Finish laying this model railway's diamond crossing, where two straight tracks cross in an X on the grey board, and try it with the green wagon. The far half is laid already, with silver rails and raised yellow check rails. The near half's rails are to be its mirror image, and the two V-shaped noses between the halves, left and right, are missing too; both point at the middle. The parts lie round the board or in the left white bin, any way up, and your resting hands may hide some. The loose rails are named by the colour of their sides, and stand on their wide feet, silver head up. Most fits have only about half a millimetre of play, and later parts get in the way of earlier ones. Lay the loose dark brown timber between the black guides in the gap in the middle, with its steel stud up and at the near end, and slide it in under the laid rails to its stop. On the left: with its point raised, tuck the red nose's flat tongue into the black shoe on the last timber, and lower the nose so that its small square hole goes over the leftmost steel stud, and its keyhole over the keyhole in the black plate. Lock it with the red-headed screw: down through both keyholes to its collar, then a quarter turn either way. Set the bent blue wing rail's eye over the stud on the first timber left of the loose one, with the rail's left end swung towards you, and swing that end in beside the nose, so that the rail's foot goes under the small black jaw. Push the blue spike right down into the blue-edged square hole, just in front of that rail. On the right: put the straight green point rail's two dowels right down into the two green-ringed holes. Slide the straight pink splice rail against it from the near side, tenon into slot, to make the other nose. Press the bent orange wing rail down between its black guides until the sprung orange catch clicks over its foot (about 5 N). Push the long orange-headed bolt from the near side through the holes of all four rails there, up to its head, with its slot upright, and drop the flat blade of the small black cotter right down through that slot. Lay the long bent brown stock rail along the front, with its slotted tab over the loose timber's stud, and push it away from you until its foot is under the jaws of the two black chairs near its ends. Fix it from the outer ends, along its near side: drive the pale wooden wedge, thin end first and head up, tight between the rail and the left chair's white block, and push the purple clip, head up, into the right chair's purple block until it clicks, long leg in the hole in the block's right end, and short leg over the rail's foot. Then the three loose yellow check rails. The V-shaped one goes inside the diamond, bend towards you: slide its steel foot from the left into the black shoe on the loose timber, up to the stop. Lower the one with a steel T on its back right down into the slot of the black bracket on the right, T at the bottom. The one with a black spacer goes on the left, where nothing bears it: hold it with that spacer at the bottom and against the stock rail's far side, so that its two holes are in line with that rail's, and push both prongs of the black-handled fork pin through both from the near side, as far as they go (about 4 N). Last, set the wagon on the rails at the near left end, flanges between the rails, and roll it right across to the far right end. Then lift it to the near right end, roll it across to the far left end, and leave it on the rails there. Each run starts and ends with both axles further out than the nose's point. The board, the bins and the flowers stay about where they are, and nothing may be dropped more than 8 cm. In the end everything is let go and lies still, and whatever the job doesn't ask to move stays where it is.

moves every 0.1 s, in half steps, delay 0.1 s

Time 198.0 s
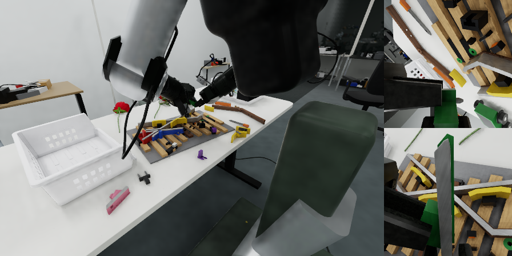C529 R504581446426566514545532583022e609515455 L497575449561557556426566514020e465524351

R500500500500500498478
R500502500500500498492
R500500500500500500492
R502500500500500500492
hold
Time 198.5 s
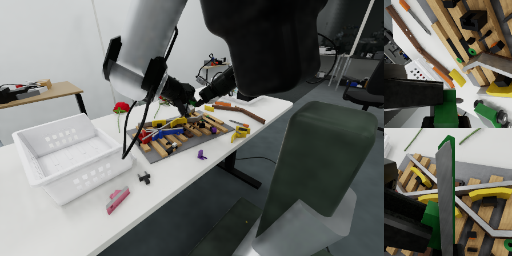C529 R503581447426566514545532583009e608515456 L497575449561557556426565514020e465524351

hold
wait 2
L500498500500500498514
L500498500500500498511
L492494494500500500507
L484488486
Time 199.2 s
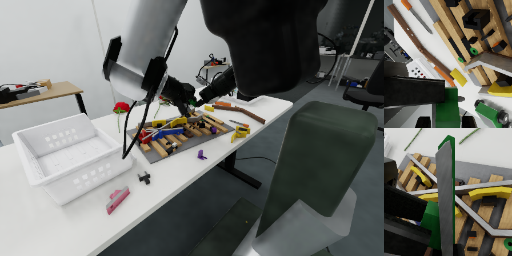C529 R504581446426566514545532583009e609515456 L498574449561556556426566515030e464523350

L480486480
L482490480
L482488482
L480486482
L478486481
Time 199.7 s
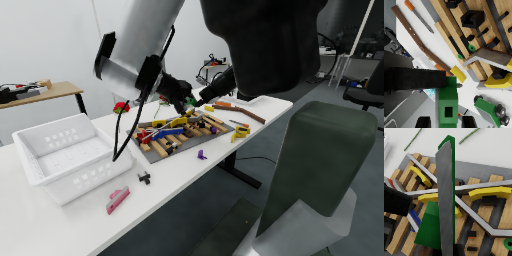C529 R504581446426566514545532583009e608515456 L494570446561556556426566515030e462522347

L482490480
R502500506502492498492 L488496488
R506502510506486494492 L496500494
R508502520510476490492
R511502524512470486492
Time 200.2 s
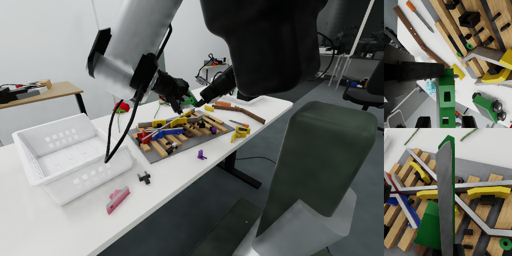C529 R505582447428569510540529587009e607512460 L491568443561556556426566515030e460521344

R505498526510480492492 L498502498
R505496524510480492492 L498502498
R510502520512472488492
R505498524510480492492
R505500526510480492492
